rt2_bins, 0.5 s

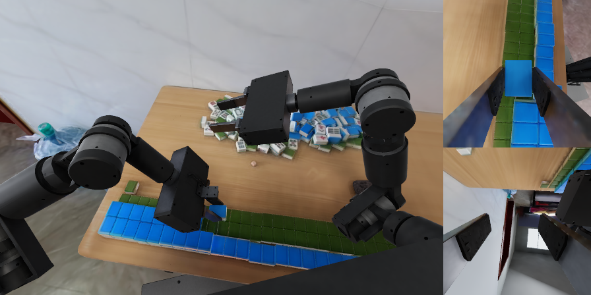R 502 -88 240, 41 79 -46, -90 42 -9, 62. L 339 -45 85, -21 -51 -83, -96 28 6, 31. Base. Head -12 52. Camera 149 -17 589, 60 -13 -79, -20 -98 1

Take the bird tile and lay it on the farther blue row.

0 128 128 128 128 128 128 70 122 126 124 134 114 118 175 128 128 128 128 128
